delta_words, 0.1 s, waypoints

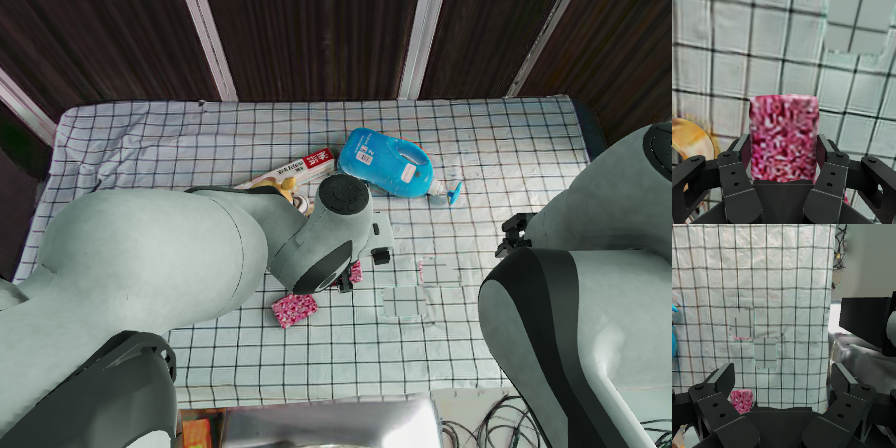R 242 549 158, 2 100 2, 3 2 -100, 85. L 11 814 270, -1 100 1, 16 1 -99, 56. Camera 872, 0 91 42, 100 0 0

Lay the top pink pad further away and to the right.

L down 32 away 2 tipaway 0 close 40
